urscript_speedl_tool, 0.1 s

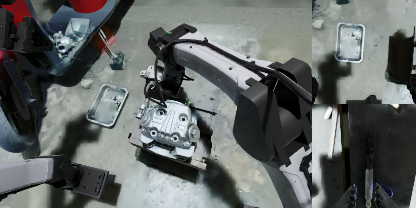R -9 507 300, -12 99 3, 34 1 94, 19. L -324 229 290, 9 88 46, 98 0 -21, 94. Camera 849, -11 89 45, 99 12 0

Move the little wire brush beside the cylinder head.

speedl(in_tool([-0.003, 0.000, 0.026, 0.00, 0.00, 0.00]), a=5) # right
rq_move(204) # right
speedl(in_tool([0.000, 0.000, 0.000, 0.00, 0.00, 0.00]), a=5) # left
rq_move(0) # left
